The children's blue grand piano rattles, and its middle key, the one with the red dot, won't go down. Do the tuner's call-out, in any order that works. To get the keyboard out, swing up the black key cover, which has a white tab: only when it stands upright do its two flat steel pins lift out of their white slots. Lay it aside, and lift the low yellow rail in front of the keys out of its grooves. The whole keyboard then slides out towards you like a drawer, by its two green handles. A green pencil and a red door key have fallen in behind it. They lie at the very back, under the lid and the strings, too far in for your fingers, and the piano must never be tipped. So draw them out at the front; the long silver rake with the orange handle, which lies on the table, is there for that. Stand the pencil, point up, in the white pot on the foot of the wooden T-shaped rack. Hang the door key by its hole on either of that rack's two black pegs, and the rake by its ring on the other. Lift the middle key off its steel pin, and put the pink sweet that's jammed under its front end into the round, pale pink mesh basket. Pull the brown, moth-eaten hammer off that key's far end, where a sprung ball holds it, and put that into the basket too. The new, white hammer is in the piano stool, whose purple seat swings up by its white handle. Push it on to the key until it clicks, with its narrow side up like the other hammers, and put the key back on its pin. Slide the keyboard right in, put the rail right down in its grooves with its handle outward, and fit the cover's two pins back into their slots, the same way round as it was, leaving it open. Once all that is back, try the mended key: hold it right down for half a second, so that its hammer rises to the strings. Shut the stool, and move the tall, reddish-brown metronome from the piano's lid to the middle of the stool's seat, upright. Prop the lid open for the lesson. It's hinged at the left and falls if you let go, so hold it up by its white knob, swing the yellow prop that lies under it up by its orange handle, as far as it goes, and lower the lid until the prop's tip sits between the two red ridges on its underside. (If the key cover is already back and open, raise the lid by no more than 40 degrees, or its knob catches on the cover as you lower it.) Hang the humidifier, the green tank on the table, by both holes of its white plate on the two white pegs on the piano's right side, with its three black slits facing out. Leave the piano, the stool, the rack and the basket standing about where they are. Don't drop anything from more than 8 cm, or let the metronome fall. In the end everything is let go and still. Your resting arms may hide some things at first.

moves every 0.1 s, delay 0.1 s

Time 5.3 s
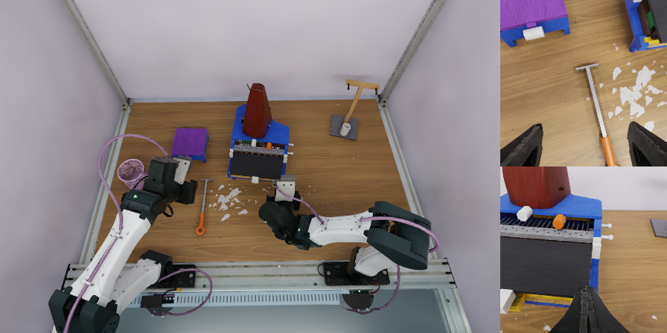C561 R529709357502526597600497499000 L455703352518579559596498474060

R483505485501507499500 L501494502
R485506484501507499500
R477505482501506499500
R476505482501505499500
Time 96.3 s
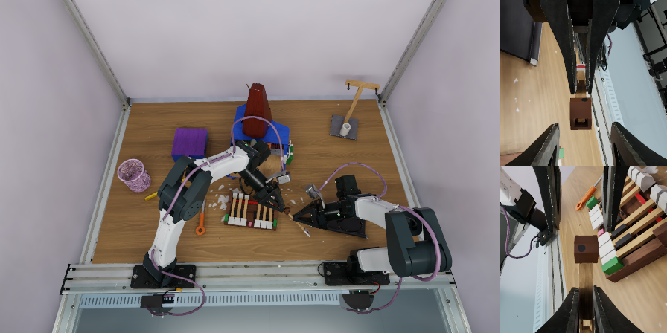C561 R539722329405530491517572568009 L532717334568540438482428434036

L510504497
L510503496
L510504495
L508503495
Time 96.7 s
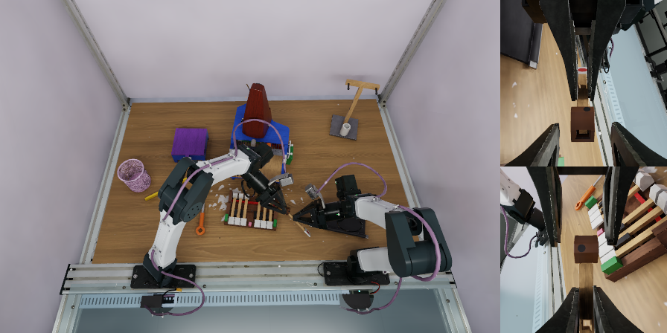C561 R539723329405531491517571568009 L534718333568540438482428433036

L506502498
L505501500
L503500501
L503500500
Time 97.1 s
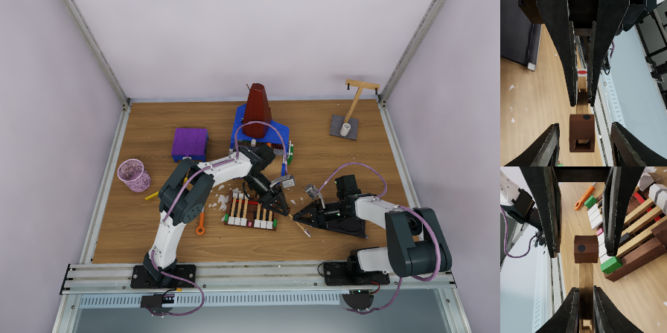C561 R539723329405531491517571568009 L535719332568540439482428433036

L502500500
L502500500
hold
hold
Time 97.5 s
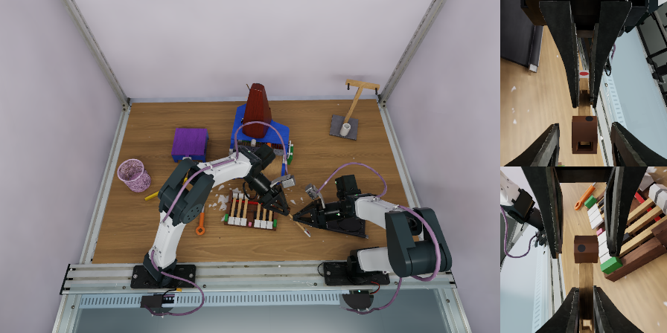C561 R539723329405531491517571568009 L535719332569540439482428433036

hold
hold
hold
L500500499500500500464
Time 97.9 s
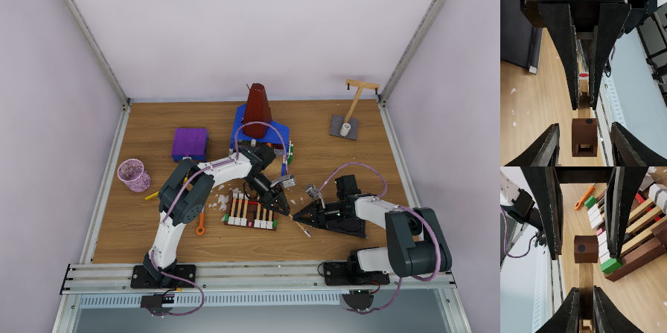C561 R539723329405531491517571568009 L536719332569539439482428433036

L500500499500500500464
L500500499500500500480
L500500499500500500485
L500500500499500501485
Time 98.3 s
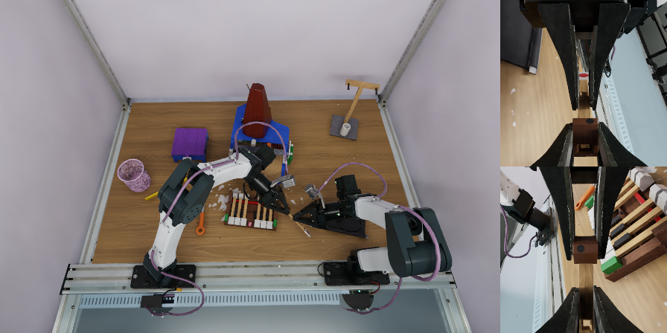C561 R539723329405531491517571568009 L536719332569539439482428433015

L500500500500500500485
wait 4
L493496505
L487493511
L483490516
L480488517
R501503499 L480490517498499502490
R502504498 L485495512497500502490
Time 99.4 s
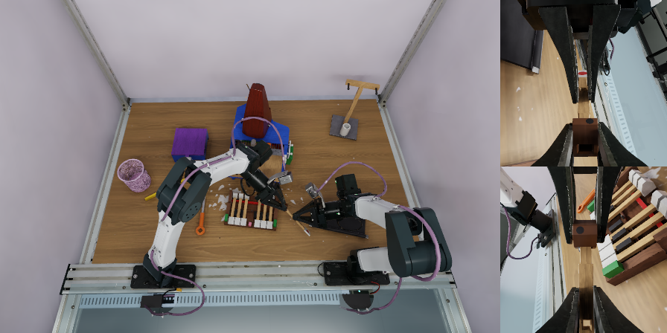C561 R538721330405529491516571569009 L534717334570539440480430431015

R501503498 L489498509
R500501497 L491500509
R500500497 L491502511
R500499497 L490504513
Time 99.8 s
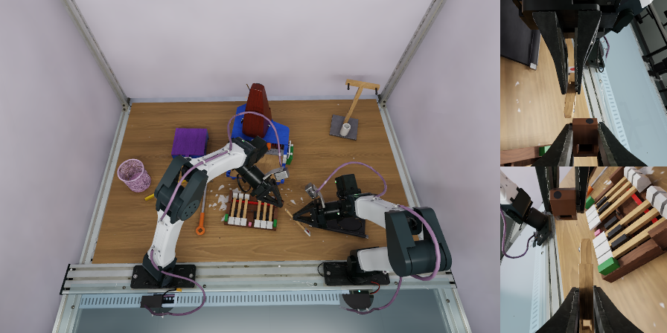C561 R539723330406532492518571569009 L530713336569539439480430432015

R500499497 L490505513
R499499498 L491506513
L493506511
L495507509
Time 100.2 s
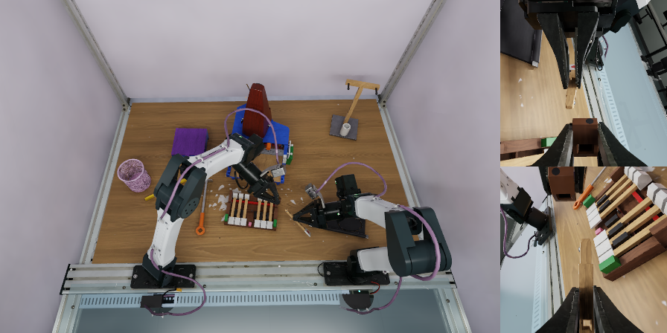C561 R539723330406532491518572568009 L528711338569539439480430432015

L496508507
L497509507
L498509508
L498509508
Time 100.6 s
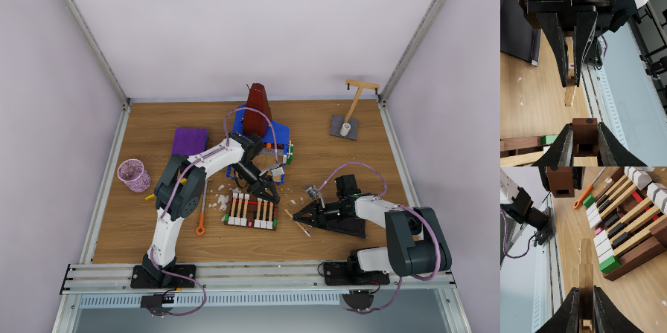C561 R539723330406532491518572568009 L527711338569538439479429432015

L498508507
L498505504
L499502502
hold
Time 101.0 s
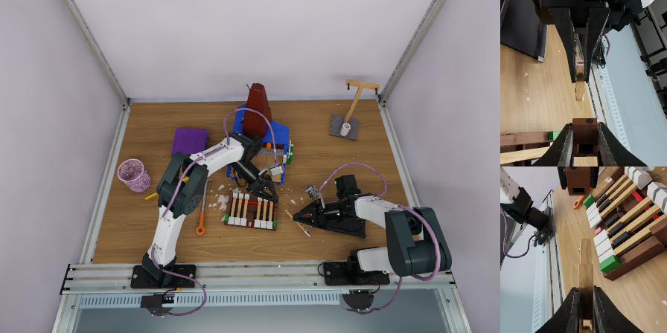C561 R539723329406532491518572567009 L526713340569538439481428434015

hold
hold
hold
hold
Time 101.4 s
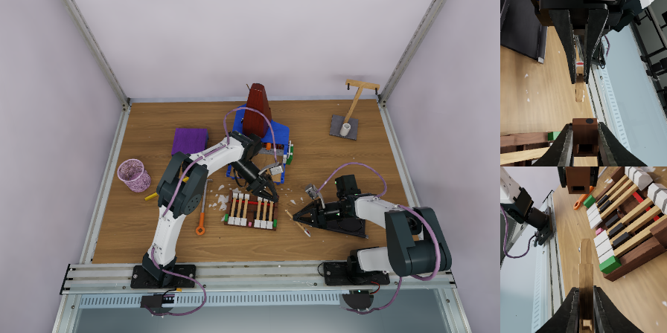C561 R539723329405532491518571568009 L527713340569538439481428433015

hold
hold
L486500503500494505490
L471499507500489509490
L468499508500488510490
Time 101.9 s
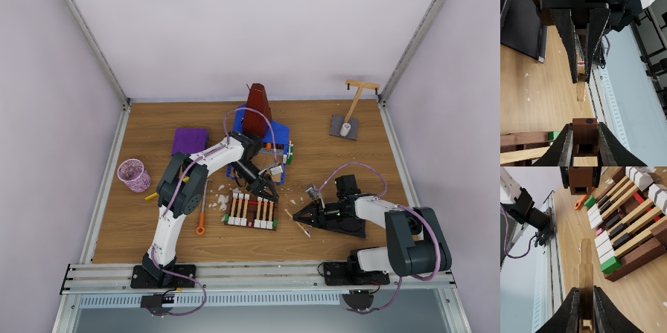C561 R539723329405531491517571568009 L526714340570538439483427434015

L461494511502485511490
L461492512504485512490
L465496507502487512490
L462498509502486513490
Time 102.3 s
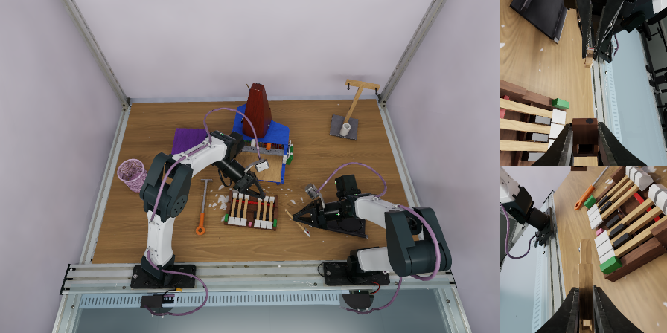C561 R539723329405531491517571568009 L514713343574544448500424435015

L460500510502485514490
L464502506501487513490
L461500508502486514490
L459500508501485515490
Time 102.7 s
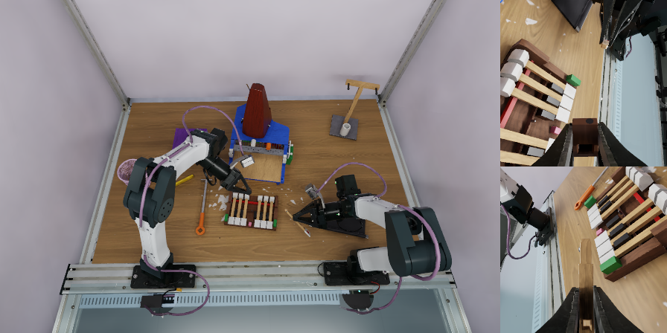C561 R539723329405531491517571568009 L505712346575550457515424437015

L463502505500487514490
L459501505500485515490
L457501504499485516490
L461503500498487515490
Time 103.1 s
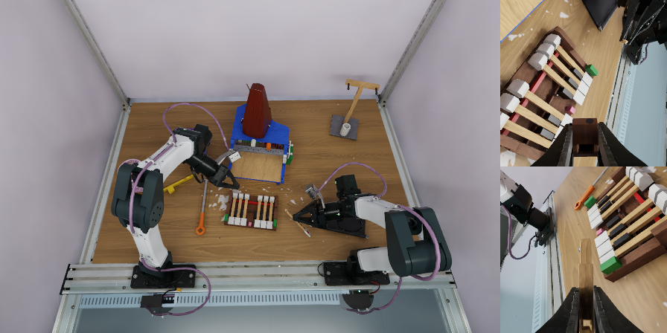C561 R539723329405531491517571568009 L495711351575558468531427439016

L458502502498485516490
L456503501497484516490
L461503499497486515490
L457502501497485516490
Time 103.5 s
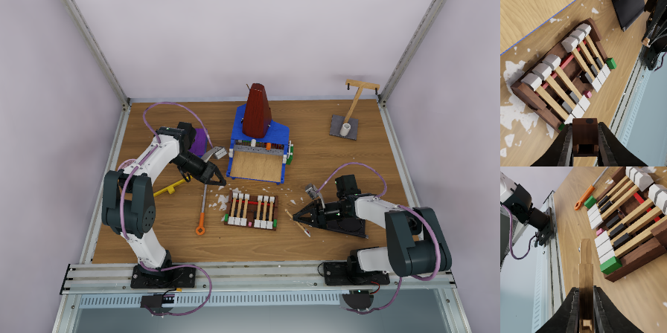C561 R539723329405531491517571568009 L484711354572566478547430446016

L456502501496485516490
L461503499496486515490
L457501502497485516490
L456499503498484517490
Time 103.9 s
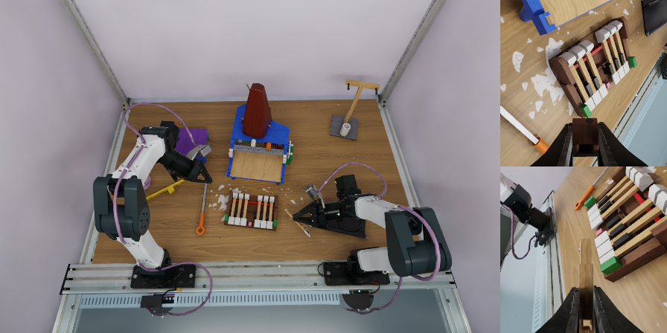C561 R539723329405531491517571568009 L470711357566574487564435458016

L461498502499486515490
L457496505500485516490
L456494507500484516490
L461494507500486515490
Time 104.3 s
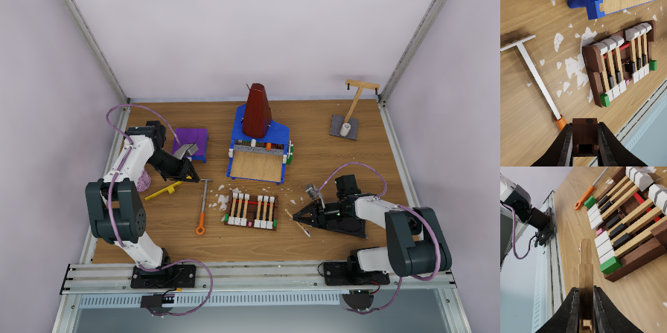C561 R539723329405531491517571568009 L461712358560580492574441468015

L457493508500485516490
L455493508500484517490
L460494506500486515490
L456494507500484516490
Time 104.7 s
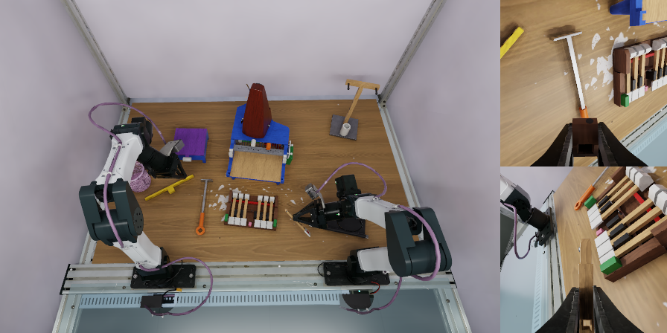C561 R539723329405531491517571568009 L448711361550586500585451482016

L455495507499483517490
L460494507499485516490
L456495508499484517490
L453497508498483517490
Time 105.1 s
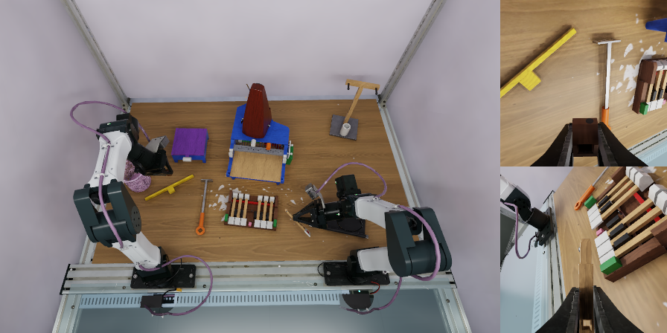C561 R539723329405531491517571568009 L437710364540591506592460494016

L458499506498485515490
L454500508497483516490
L453500508497482517490
L457499508497484516490
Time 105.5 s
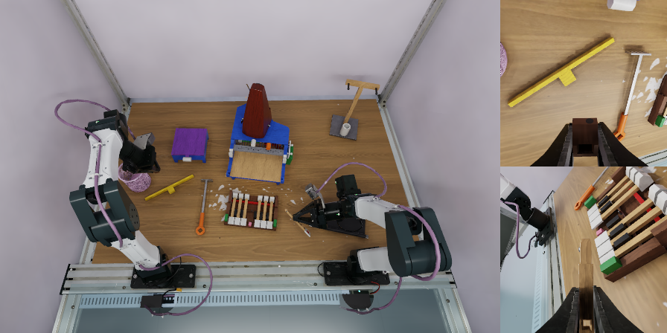C561 R539723329405531491517571568009 L425709366529595509595470508016

L454498508498483516490
L456498507498484516490
L457498507498484516490
L467499505498487513490
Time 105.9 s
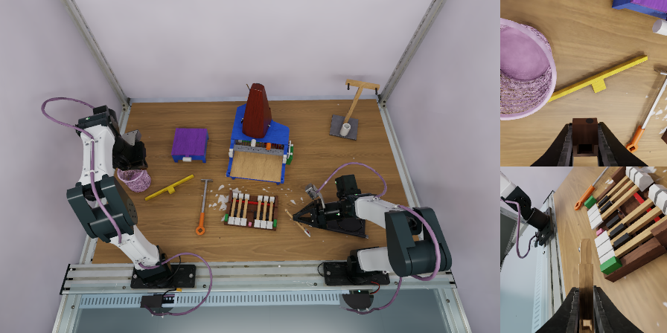C561 R539723329405531491517571568009 L414708369517598510596481521016

L471499504498489512490
L473499504498490511490
L473498504499490511490
L474498503499491510490
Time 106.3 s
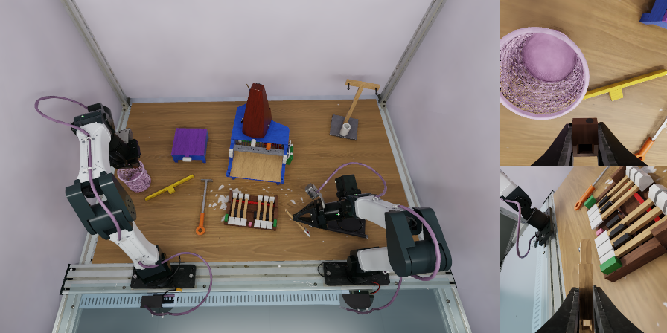C561 R539723329405531491517571568009 L408708370510599509595488530016

L477498502499491509490
L479497502499492509490
L480497502499493509490
L480497502499493509490
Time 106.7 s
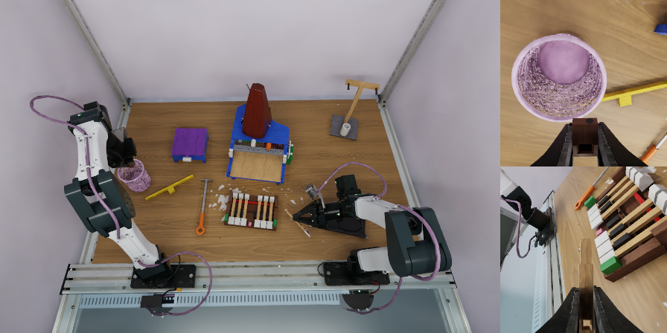C561 R539723329405531491517571568009 L404708371506599508593491534016

L480498502500493508490
L483498501500494507490
L486498500500495507490
L488498500500496506490
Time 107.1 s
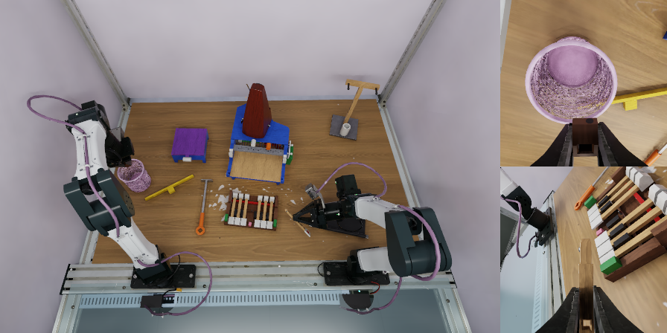C561 R539723329405531491517571568009 L401708371503600508592494538016

L490498501500497506490
L490498501500497506490
L490498501500497506490
L491498501501497505490
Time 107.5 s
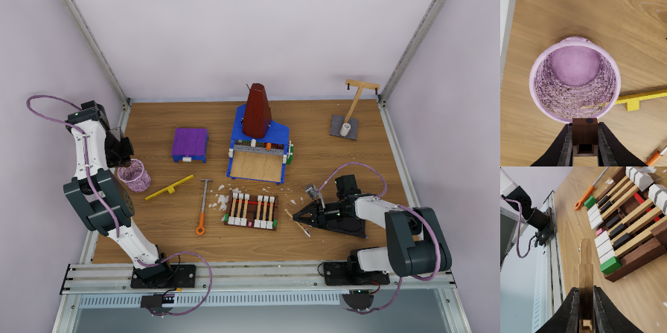C561 R539723329405531491517571568009 L401708371502600507592496539016

L493498502501498504490
L496499502501499503490
L497499503
L499499503
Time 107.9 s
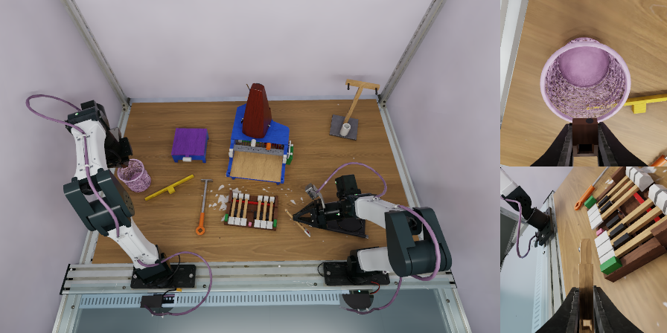C561 R539723329405531491517571568009 L399708370498600506591499541016

L500499503
L501499502
hold
hold
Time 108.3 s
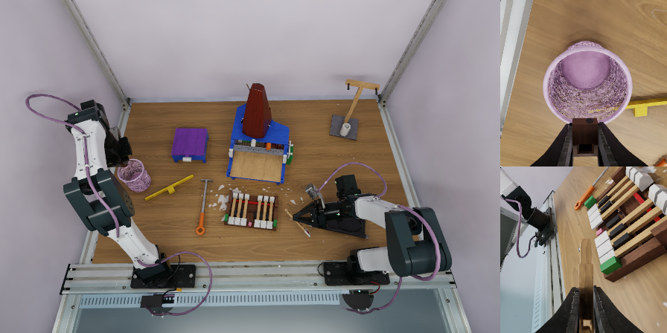C561 R539723329405531491517571568009 L398708371497600507591500541016

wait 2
L501512502
L501525504
L501536504
L501542502
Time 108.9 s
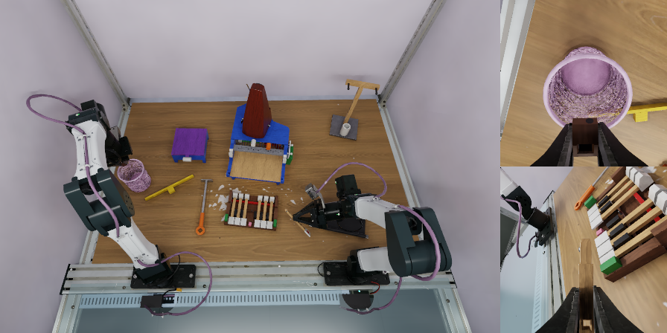C561 R539723329405531491517571568009 L398709372496600509591500541016

L501533502
L500529503
L501528502
L502528499
